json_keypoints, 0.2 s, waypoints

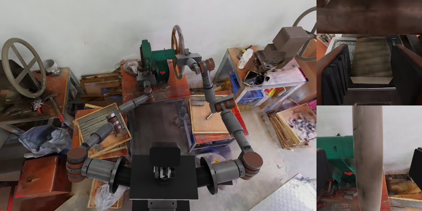R 701 -140 668, 85 11 -51, 13 -99 0, 71. L 779 138 362, 87 13 -47, 16 -99 1, 34. Camera -127 24 1508, 47 0 -88, 1 -100 0
{"right": {"points": [598.4, -153.4, 729.9, 694.9, -95.1, 668.5, 706.4, -185.5, 668.4]}, "left": {"points": [674.4, 121.9, 418.5, 783.0, 111.2, 361.7, 774.5, 164.9, 361.4]}}

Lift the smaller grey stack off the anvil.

{"right": {"points": [594.4, -153.7, 736.2, 690.3, -95.0, 673.9, 701.9, -186.3, 673.7]}, "left": {"points": [666.0, 119.3, 419.1, 772.0, 125.5, 362.4, 769.0, 145.3, 362.4]}}
